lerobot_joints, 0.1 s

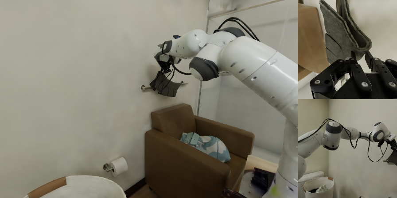R joints 9 52 -61 -65 57 142 56, 802 -419 419, 62 -42 -66, 70 -8 71, 27. Camera 131 530 458, 64 -73 -24, -75 -66 1
{"j1.pos": 8.9, "j2.pos": 52.1, "j3.pos": -61.2, "j4.pos": -65.0, "j5.pos": 56.6, "j6.pos": 142.4, "j7.pos": 56.1, "grip.pos": 30}

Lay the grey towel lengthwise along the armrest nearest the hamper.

{"j1.pos": 8.8, "j2.pos": 52.3, "j3.pos": -61.1, "j4.pos": -64.9, "j5.pos": 56.7, "j6.pos": 142.4, "j7.pos": 56.5, "grip.pos": 1}
